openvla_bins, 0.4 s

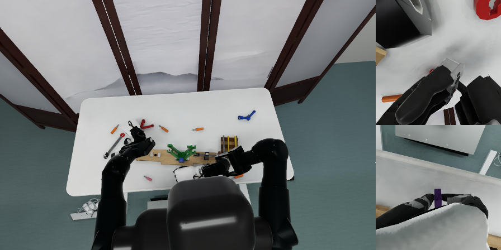R -21 272 1096, -3 38 93, -95 27 -15, 9, tips -18 144 183, -14 175 188, -25 143 149, -46 148 144, -68 151 138. L -272 16 1268, 37 -1 93, -70 -66 27, 33, tips 44 116 189, 44 187 194, 49 130 149, 69 135 140, 89 138 130. Camera 1143, 0 -47 -88

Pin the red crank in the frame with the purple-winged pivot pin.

128 128 128 128 128 128 0 128 128 128 128 128 128 128 128 128 128 128 128 128 128 128 128 129 129 128 128 128 104 128 128 128 128 128 128 128 128 128 128 128 128 128 128 128
